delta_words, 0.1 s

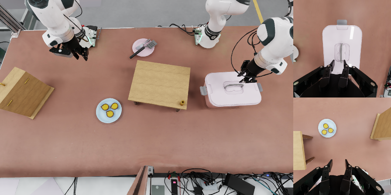R -389 707 503, 0 100 0, -98 0 18, 49. L 531 779 398, -1 100 0, 6 0 -100, 37. Camera 1046, -2 94 34, 100 2 0

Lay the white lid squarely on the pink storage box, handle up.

R right 0 close 1 L right 2 up 1 near 3 tipright 1 close 1
